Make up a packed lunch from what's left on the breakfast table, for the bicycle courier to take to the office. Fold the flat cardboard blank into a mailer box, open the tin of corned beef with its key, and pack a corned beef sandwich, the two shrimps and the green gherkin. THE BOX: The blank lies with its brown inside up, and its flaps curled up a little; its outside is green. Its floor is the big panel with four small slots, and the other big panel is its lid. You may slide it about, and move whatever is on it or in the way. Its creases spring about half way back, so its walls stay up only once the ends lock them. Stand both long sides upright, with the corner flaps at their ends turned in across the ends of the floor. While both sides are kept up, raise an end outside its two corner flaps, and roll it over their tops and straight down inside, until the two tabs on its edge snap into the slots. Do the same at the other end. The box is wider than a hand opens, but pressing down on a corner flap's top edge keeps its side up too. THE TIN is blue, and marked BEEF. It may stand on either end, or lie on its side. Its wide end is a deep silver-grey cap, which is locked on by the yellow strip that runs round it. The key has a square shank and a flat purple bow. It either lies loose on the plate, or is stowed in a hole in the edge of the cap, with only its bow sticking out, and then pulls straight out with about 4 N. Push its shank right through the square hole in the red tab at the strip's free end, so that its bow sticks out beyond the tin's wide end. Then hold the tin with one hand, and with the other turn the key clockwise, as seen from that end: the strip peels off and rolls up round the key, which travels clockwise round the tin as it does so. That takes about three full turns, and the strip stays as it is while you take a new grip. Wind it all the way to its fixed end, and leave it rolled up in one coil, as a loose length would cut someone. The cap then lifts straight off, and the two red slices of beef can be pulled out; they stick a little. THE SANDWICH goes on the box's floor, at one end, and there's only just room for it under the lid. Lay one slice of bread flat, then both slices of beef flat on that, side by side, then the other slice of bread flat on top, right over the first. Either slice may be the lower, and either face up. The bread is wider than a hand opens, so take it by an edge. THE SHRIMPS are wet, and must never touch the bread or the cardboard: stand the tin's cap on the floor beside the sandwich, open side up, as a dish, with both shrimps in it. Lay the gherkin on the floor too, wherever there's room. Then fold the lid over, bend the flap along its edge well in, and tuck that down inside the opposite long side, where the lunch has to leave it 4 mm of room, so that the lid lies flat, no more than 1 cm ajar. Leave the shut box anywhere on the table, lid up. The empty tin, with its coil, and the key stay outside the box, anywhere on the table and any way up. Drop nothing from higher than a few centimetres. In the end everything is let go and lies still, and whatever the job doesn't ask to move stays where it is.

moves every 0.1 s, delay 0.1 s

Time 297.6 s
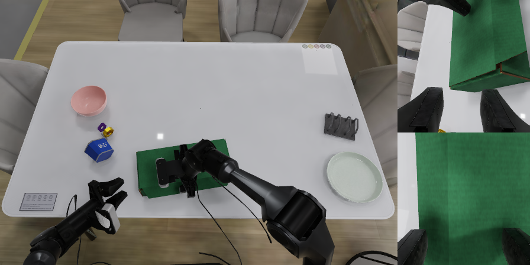C560 R484705326470595509483485597063 L444693315555540573506585448030

R504506492496500498500
R504505493496500498500
R504505493497500498500
R504505494497500497500
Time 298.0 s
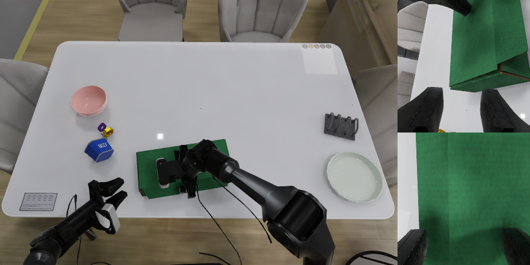C560 R485705325469595508483486598063 L444693315555540573506585448030

R504505495497500497500
R504504495497500498500
R504504495498500498500
R503504496
